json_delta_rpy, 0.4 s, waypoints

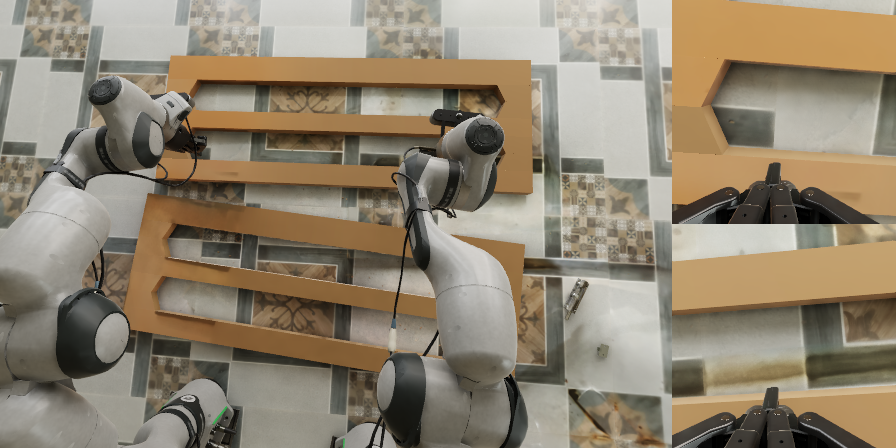R 815 -259 78, 19 5 -98, 9 -100 -3, 0. L 700 423 86, 1 -4 -100, 23 -97 4, 0. Camera 477 -104 1003, 11 9 -99, 22 -97 -6

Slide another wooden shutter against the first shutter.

{"right": {"position": {"x": 26.9, "y": -7.1, "z": -12.3}, "rotation": {"roll": -1.7, "pitch": -1.0, "yaw": 3.7}}, "left": {"position": {"x": 27.2, "y": -0.1, "z": -21.8}, "rotation": {"roll": 2.2, "pitch": 0.6, "yaw": -4.7}}}
